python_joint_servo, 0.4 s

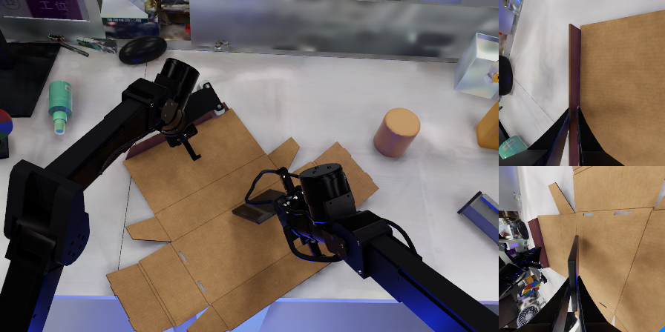R joints 28 92 59 -16 -5 83, 363 -88 101, 50 38 -78, -62 -47 -63, 9. L joints -21 139 124 -45 -7 37, 559 118 44, 46 -5 -89, -74 -58 -35, 11. Camera -4 -1 857, 51 -3 -86, 6 -100 7
right.servo_j([0.484, 1.603, 1.025, -0.282, -0.087, 1.448])
right.gripper.move(0.009)
left.servo_j([-0.358, 2.434, 2.164, -0.780, -0.125, 0.638])
left.gripper.move(0.011)

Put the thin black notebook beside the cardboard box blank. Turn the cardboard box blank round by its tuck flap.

right.servo_j([0.478, 1.628, 0.976, -0.192, -0.098, 1.434])
right.gripper.move(0.000)
left.servo_j([-0.350, 2.445, 2.192, -0.811, -0.115, 0.640])
left.gripper.move(0.037)
